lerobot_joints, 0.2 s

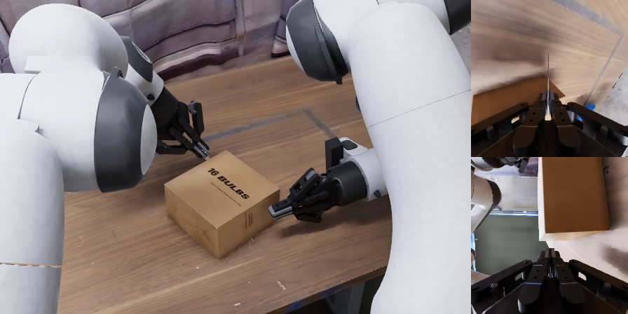R joints 2 46 -36 -123 75 70 -127, 425 -266 77, 8 98 -15, 1 -15 -99, 1. L joints -30 50 5 -75 -47 120 -57, 621 -194 102, -20 -56 -80, 26 -82 51, 3. Camera -221 134 806, 70 -34 -63, -43 -90 0
{"right_j1.pos": 2.0, "right_j2.pos": 45.9, "right_j3.pos": -36.4, "right_j4.pos": -122.5, "right_j5.pos": 74.8, "right_j6.pos": 69.8, "right_j7.pos": -127.3, "right_grip.pos": 1, "left_j1.pos": -29.8, "left_j2.pos": 50.3, "left_j3.pos": 4.7, "left_j4.pos": -75.0, "left_j5.pos": -47.5, "left_j6.pos": 120.3, "left_j7.pos": -56.8, "left_grip.pos": 3}

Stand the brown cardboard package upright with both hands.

{"right_j1.pos": 1.7, "right_j2.pos": 46.3, "right_j3.pos": -35.1, "right_j4.pos": -121.6, "right_j5.pos": 77.0, "right_j6.pos": 70.0, "right_j7.pos": -128.0, "right_grip.pos": 0, "left_j1.pos": -30.4, "left_j2.pos": 52.9, "left_j3.pos": 5.6, "left_j4.pos": -72.1, "left_j5.pos": -45.4, "left_j6.pos": 118.2, "left_j7.pos": -58.2, "left_grip.pos": 1}
